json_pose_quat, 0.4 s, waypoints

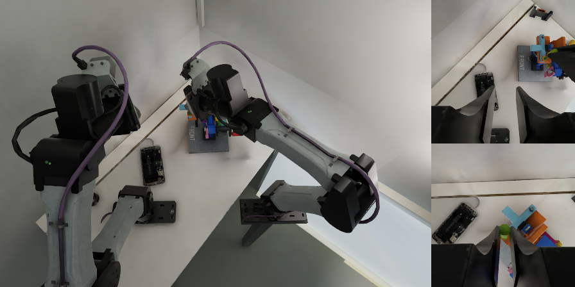R 254 52 233, 58 70 -43, 76 -65 -4, 12. L 164 182 325, 85 -9 -51, 0 -99 17, 26. Camera -192 -8 837, 47 -2 -88, -2 -100 1
{"right": {"position": [0.254, 0.052, 0.233], "rotation": [0.238, -0.770, -0.345, -0.480], "gripper": 0.012}, "left": {"position": [0.164, 0.182, 0.325], "rotation": [0.074, 0.869, 0.043, 0.488], "gripper": 0.026}}

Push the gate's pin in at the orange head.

{"right": {"position": [0.253, 0.053, 0.229], "rotation": [0.241, -0.772, -0.343, -0.478], "gripper": 0.000}, "left": {"gripper": 0.027}}
